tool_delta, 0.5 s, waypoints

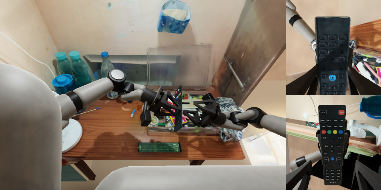R 187 427 344, -93 -34 15, -32 94 11, 65. L 119 405 316, 89 34 -31, -32 94 12, 41. Base. Camera 619, 0 72 70, 100 0 0

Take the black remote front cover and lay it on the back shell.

R502500534499498500501 L500500500500500500459 B500500500
